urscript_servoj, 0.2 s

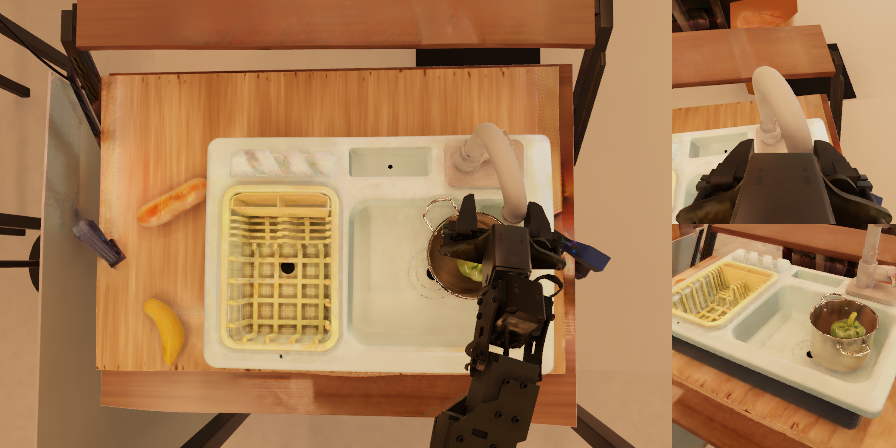R joints -15 -6 10 12 36 -16, 390 -91 201, 74 -8 -66, -11 -99 0, 48. Camera 348 4 769, 6 9 -99, 2 -100 -8
servoj([-0.2683, -0.0975, 0.1783, 0.2048, 0.6231, -0.2830])
rq_move(36)

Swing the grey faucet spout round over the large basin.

servoj([-0.1432, -0.1200, 0.1998, 0.0325, 0.5985, -0.0449])
rq_move(34)
